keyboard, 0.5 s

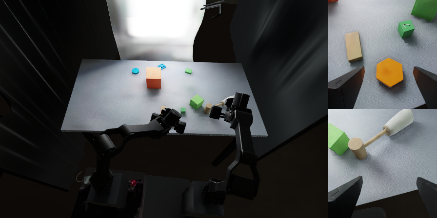R 345 769 457, 15 82 55, 96 1 -28, 69. L 62 867 481, 25 70 67, 94 -1 -34, 63. Camera 929, 2 84 54, 100 -3 0

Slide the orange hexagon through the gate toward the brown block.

L> a23 r43 s19
